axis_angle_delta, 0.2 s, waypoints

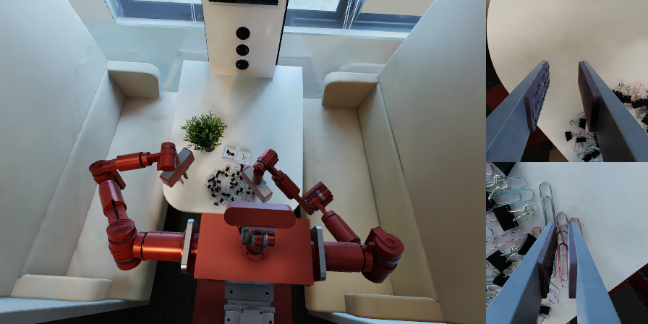R 318 -22 29, 0 -1 -100, -77 -64 0, 9. L 345 320 101, 0 0 -100, 87 -49 0, 24. Camera -105 40 1201, 46 0 -89, 5 -100 2

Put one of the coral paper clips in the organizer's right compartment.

right position: 0.0 0.1 0.7; rotation: 0.98 -0.14 0.17 0.5; gripper: 0.0
left position: 0.0 0.0 0.0; gripper: 2.3
